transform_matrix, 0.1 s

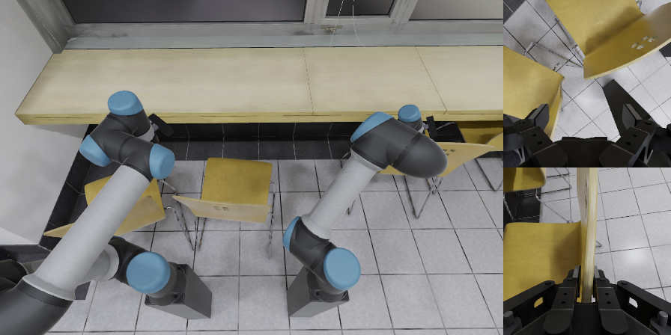R 578 -819 72, 5 -58 -81, -99 10 -13, 13. L 338 299 316, 2 0 -100, -67 -75 -2, 85. Camera -187 -21 1090, 54 0 -84, -2 -100 -1
right matrix: -0.153 -0.987 0.046 0.578 -0.810 0.099 -0.578 -0.819 0.566 -0.125 -0.815 0.072; gripper: 0.013
left matrix: 0.745 -0.667 0.023 0.338 -0.667 -0.745 0.001 0.299 0.017 -0.016 -1.000 0.316; gripper: 0.085

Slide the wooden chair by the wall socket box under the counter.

right matrix: -0.156 -0.987 0.045 0.585 -0.810 0.102 -0.578 -0.823 0.566 -0.126 -0.815 0.072; gripper: 0.000
